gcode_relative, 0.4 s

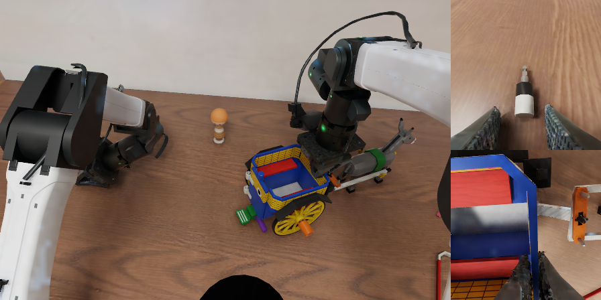R 372 -160 124, 1 0 -100, 45 -89 1, 5. L 397 367 16, -12 85 -51, 99 15 2, 36. Camera -25 2 567, 70 4 -71, 9 -100 3

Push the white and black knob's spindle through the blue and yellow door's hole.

T1 G91 G1 X0.0 Y0.0 Z0.0 A0.0 B0.0 C0.0 S1.1
T2 G91 G1 X-1.5 Y5.7 Z-3.3 A0.0 B0.0 C0.0 S37.4
